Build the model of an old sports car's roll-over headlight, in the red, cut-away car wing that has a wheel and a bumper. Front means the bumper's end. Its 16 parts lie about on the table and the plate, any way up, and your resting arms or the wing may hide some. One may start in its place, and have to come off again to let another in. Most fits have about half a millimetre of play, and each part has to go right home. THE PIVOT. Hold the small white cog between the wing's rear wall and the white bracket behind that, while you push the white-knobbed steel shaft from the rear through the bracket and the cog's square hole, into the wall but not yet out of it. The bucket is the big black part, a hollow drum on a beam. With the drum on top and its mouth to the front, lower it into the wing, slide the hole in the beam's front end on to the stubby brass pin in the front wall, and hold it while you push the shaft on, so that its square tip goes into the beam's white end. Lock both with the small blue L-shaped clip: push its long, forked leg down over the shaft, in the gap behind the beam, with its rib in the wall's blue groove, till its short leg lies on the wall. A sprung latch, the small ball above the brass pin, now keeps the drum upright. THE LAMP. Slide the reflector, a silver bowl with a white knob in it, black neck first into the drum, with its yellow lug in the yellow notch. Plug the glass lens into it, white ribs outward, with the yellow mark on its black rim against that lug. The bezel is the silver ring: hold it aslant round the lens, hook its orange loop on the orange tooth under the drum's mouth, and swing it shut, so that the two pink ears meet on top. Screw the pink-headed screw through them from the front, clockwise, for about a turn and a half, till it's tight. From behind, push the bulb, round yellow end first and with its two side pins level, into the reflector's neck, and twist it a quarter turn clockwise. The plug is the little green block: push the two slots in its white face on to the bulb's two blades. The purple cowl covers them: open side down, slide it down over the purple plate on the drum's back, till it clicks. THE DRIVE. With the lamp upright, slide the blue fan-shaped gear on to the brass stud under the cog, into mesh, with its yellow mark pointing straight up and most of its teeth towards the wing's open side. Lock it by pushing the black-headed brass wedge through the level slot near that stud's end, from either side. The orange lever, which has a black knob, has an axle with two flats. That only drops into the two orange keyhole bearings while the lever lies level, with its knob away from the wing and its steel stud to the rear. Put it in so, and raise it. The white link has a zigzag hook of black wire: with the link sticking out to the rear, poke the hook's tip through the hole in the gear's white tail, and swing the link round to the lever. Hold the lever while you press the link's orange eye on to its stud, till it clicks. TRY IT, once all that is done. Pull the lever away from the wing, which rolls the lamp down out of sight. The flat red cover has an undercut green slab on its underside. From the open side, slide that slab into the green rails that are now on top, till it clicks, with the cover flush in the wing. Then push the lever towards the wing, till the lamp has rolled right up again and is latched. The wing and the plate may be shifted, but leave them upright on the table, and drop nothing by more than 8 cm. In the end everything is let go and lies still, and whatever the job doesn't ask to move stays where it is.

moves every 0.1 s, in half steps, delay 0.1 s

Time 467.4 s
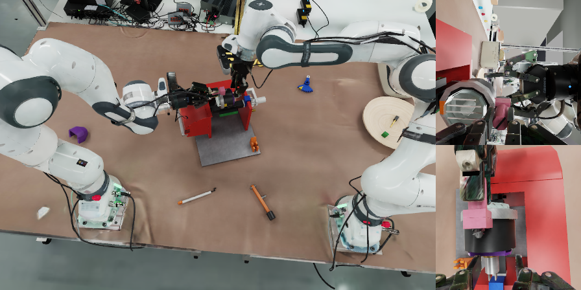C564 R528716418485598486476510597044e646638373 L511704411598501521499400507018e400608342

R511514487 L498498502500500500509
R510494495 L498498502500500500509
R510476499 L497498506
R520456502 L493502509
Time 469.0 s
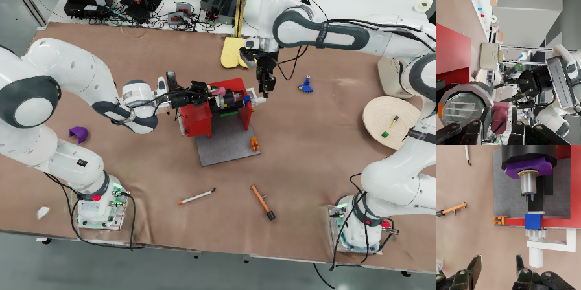C564 R558712413504591460476540588044e654638373 L510703412598500522499400506027e400608342

R584508478477502486500 L479502488
R594514475472504484500 L473500486
R578514479477502488500 L475496486
R580516476475504490500 L468492483
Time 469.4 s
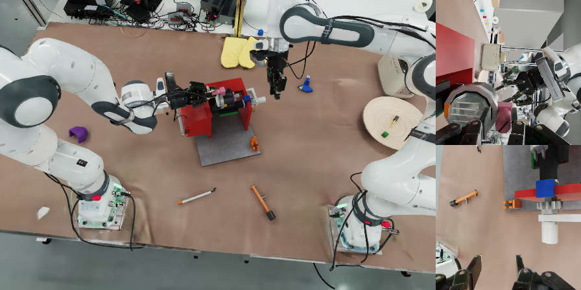C564 R570714412508586450480550584044e657638373 L509705412597501522500400507027e400608342

R584518472475506490500 L462486479
R591520467471508489500e536500495 L452486476
R576516471475508492500e528498495 L454486476
R580518472477510492500 L451482474502508502540
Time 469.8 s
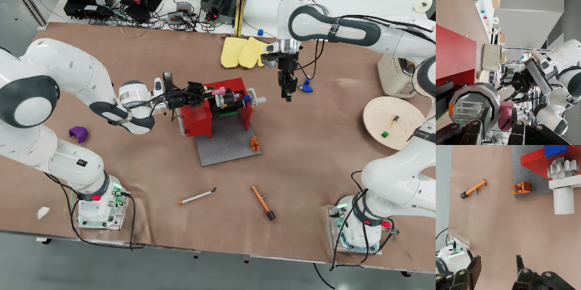C564 R582716410509580441485560579044e662639373 L506705412597502522500400507027e399608341

R584516472477510492500 L451480472503514508540
R594514469477512490500 L447478473501518512540
R580510472481510492500 L456476480501514510540
R582512472481512494500 L452478480501514516532
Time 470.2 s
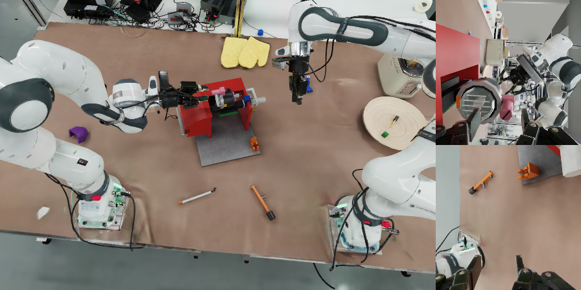C564 R593719408507574433492567574044e668639372 L501705410598505517504400506059e397607337

R584512470481512494500 L450480479502518520520
R593514467479514494500 L444482477502520524508
R578510471484512496500 L450482483504516518500
R580510471486514495500e533478467 L444484483504516520500
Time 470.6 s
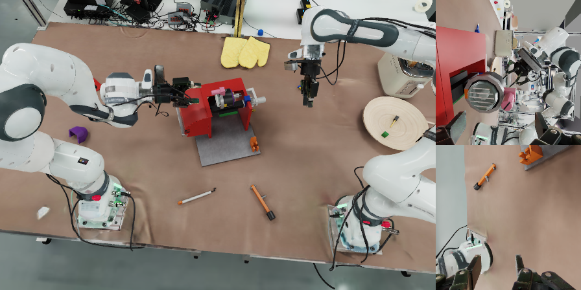C564 R604722405503569428498573569044e675639370 L496704409599514508514401505085e394607331

R584510470486516495500e533474463 L438492480502518522500
R591512467487518495500 L426496481500518526500
R580510472489516495500 L436494486502514520500
R582510472493518495500 L430494484502514520500
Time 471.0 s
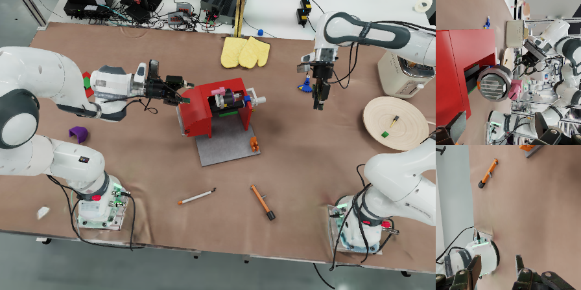C564 R616725403496563423504577563044e682639366 L487704408597524499524403503085e392607326

R584510472495520494500 L426498479502516522500
R592514471497522494500 L413502476500518524500
R578510475497518494500 L430496478500514518500
R580512472499520494500 L426496477500514518500
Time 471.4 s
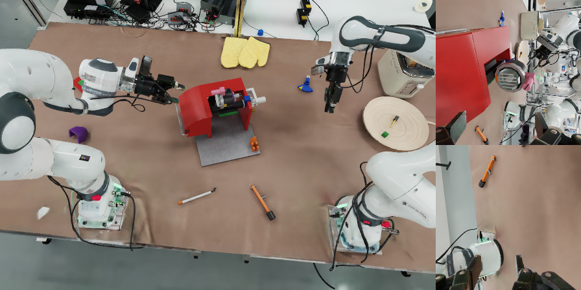C564 R627727401488561422510579560044e689638361 L477706407593536493536407499085e390608322

R582514472501520494500 L421500473500514518500
R588516472501522494500e498446436 L411504472498516520500
R576510475501518494500e489448445 L428498477497512516500
R580512474503520494500 L426498477497512516500
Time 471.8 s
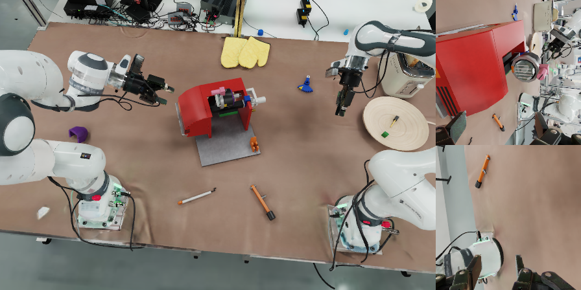C564 R640730398478561424518579558044e695635353 L464709406588546487546411496085e390608319

R582512474505522493500 L423502475500514518500
R590514474507524493500 L411506472498514520500
R576510475505520493500 L428500477497512514500
R578510473508522495500 L426502477497510514500e496506476
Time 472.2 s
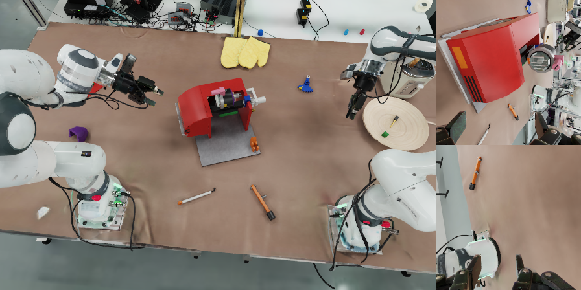C564 R652733397469563429525577558044e697631345 L452711405582554482554416492085e390608318

R580512474512522495500 L421506475497512516500e498504478
R588514474513524493500 L413508472498514520500
R572510475511520493500 L429502474497510516500
R574508473511520493500e455446448 L428502477497510516500
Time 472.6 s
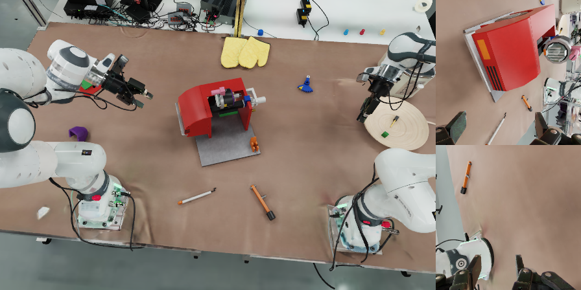C564 R662735395462567436531574559044e699628337 L443714404577560478560420489085e389608318

R574510475513520493500e447446449 L421506473498512518500
R586512474517522490500 L411510472498514520500
R572508475513518491500 L428504477497510514500
R576508473515520489500 L428506477497510514500
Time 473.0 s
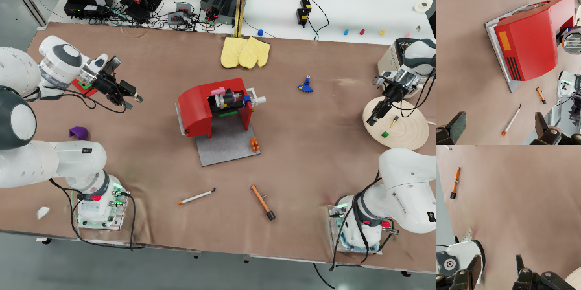C564 R675738393455572448539569561044e697624329 L430718402569568475567427486085e390608318

R578510475517520488500 L421510475497512516500
R584512476521522488500 L409516472498514518500
R566508476515516491500 L428510477497512512500
R568508476515516491500 L426510477497514512500
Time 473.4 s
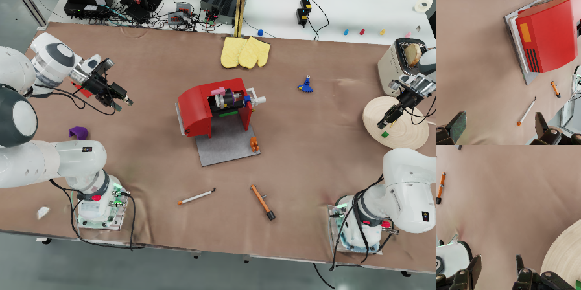C564 R685741392451577459547562563044e694620323 L420720401562573473572433484085e390608318

R568510478517516488500 L421516475497516514500
R579512481521518488500 L409520476498518518500
R562506480515514489500 L430516480497514512500
R566506478515514489500e437468496 L426518483495514513500
